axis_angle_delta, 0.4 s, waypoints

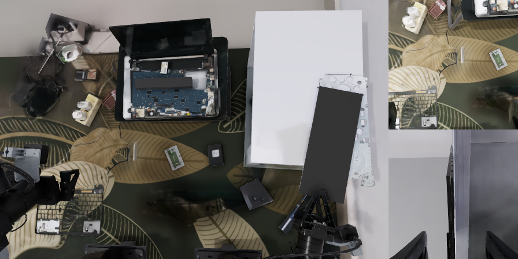R 226 -398 383, 97 -22 -1, -1 1 -100, 50. L 279 225 444, 43 -1 -90, -3 -100 -1, 98. Camera 282 -194 1091, 15 12 -98, 0 -99 -12

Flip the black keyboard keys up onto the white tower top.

right position: 0.2 -0.2 0.4; rotation: -0.29 -0.83 -0.47 1.0; gripper: 5.0
